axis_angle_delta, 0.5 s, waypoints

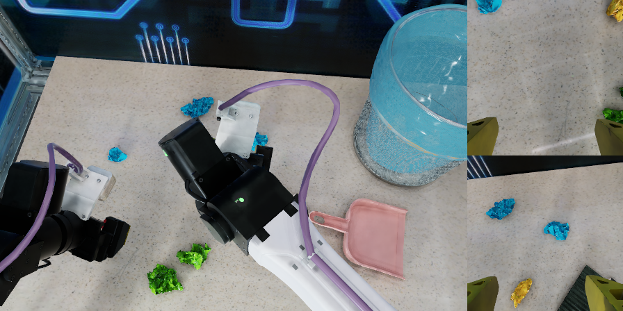R 452 27 204, 74 -4 -67, -8 -100 -3, 63. L 327 247 138, 42 -13 -90, -26 -96 1, 70. Camera 167 7 759, 44 3 -90, 9 -100 1

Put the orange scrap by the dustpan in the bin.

right position: -2.8 5.9 -10.7; rotation: -0.08 0.86 -0.51 8.8; gripper: 6.3
left position: -0.8 1.6 0.7; rotation: 0.21 0.28 0.94 5.6; gripper: 7.0
